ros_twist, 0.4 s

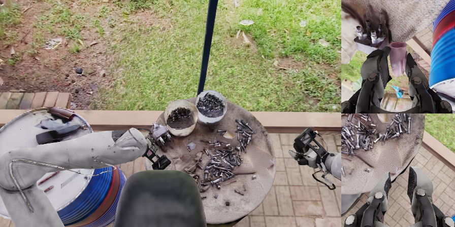R 399 -492 192, 54 45 -71, 64 -77 0, 27. L 420 77 120, 28 -16 -95, -63 72 -31, 22. Camera 64 -34 1136, 46 2 -89, 2 -100 -1

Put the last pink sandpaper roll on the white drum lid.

right_twist: {linear: {x: 0.000, y: 0.000, z: 0.000}, angular: {x: 0.00, y: 0.00, z: 0.00}}
right_gripper: {position: 0.028}
left_twist: {linear: {x: 0.002, y: 0.221, z: -0.017}, angular: {x: -0.01, y: -0.01, z: 0.96}}
left_gripper: {position: 0.000}
